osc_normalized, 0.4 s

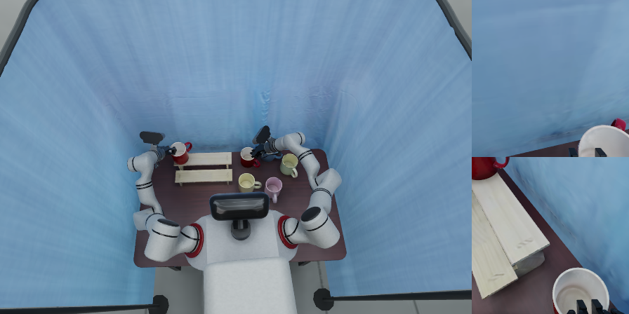R 483 -103 134, 31 47 -83, 83 -55 -1, 10. L 493 302 215, 62 -17 -77, -26 -97 0, 24. Camera -191 22 1387, 46 -3 -89, -7 -100 -1

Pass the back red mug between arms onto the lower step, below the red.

[0.070, -0.160, -0.013, -0.008, -0.004, -0.281, -0.03, -0.482, 0.168, 0.117, 0.008, 0.028, 0.076, -0.48]
